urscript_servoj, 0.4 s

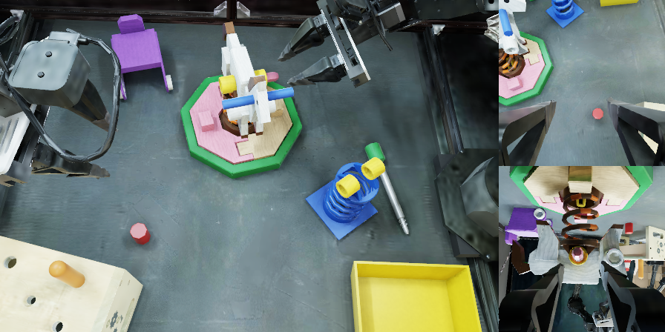R joints -52 1 39 81 54 -123, 180 -98 156, -22 85 -49, -96 -27 -4, 40. L joints -8 -29 31 5 50 -3, -31 140 258, -3 -61 -79, -99 10 -5, 47. Camera -261 -11 699, 44 -4 -90, 1 -100 5
servoj([-0.9011, 0.0122, 0.6755, 1.4086, 0.9432, -2.1401]) # right
rq_move(81) # right
servoj([-0.1396, -0.5090, 0.5414, 0.0824, 0.8788, -0.0585]) # left
rq_move(52) # left

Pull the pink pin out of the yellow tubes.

servoj([0.0342, -0.4349, 0.5194, 0.0400, 0.7673, 0.0148]) # left
rq_move(48) # left
